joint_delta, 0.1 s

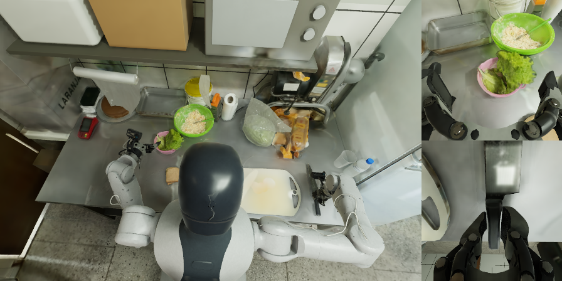R joints -51 8 33 -84 4 -10 64, 261 -612 36, -1 0 -100, -2 -100 0, 20. L joints 83 -83 -123 -127 50 -33 -62, 457 344 255, 93 -27 -26, -28 -96 -2, 121. Camera -81 -15 1167, 51 3 -86, 7 -100 1

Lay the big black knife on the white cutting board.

R504507504496502501502480
